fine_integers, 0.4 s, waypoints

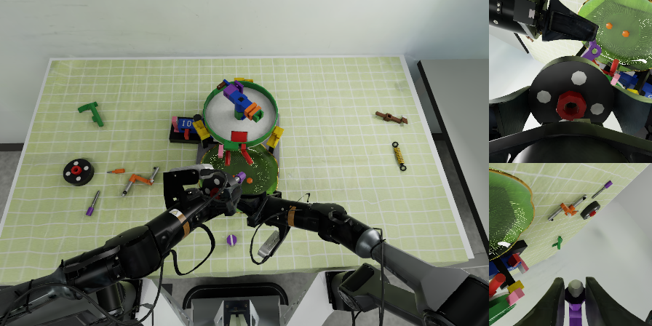R 200 -18 178, 36 84 -41, -61 54 58, 15. L 194 25 281, 60 -55 -59, 16 80 -58, 84. Camera -3 1 868, 41 -4 -91, -4 -100 3
20007,-1811,17777,-5244,21388,11375,1453,19384,2529,28140,-624,23299,-8250,8392

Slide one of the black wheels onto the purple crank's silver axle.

20007,-1811,17777,-5192,21406,11288,0,19960,1906,27540,-661,23269,-8291,4272
